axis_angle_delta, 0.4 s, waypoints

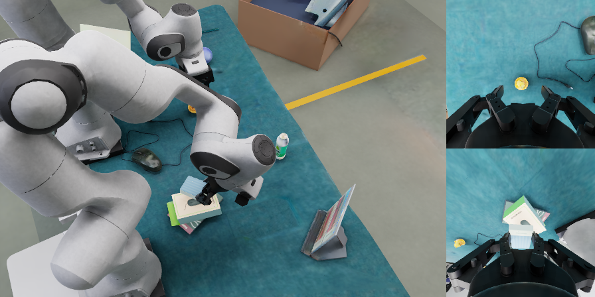R 250 -124 122, -34 32 -88, -70 -72 0, 46. L 343 247 105, 0 -4 -100, -100 -2 0, 85. Camera 113 -615 1080, 21 52 -83, 93 -36 0

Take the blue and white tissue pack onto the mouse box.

right position: -0.5 -0.7 -1.2; rotation: -0.01 0.01 1.00 3.6; gripper: 3.0
left position: 0.1 1.1 -1.8; rotation: 0.97 0.25 -0.04 1.7
